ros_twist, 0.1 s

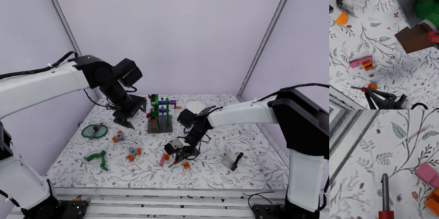R 188 -44 60, -39 50 -77, 85 52 -9, 12. L 269 122 238, 17 -28 -95, 86 -44 28, 82. Camera -74 2 598, 74 3 -67, 2 -100 -2

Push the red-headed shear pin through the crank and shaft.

right_twist: {linear: {x: 0.056, y: 0.007, z: 0.040}, angular: {x: 0.03, y: 0.10, z: -0.69}}
right_gripper: {position: 0.000}
left_twist: {linear: {x: 0.000, y: 0.000, z: 0.000}, angular: {x: 0.00, y: 0.00, z: 0.00}}
left_gripper: {position: 0.082}
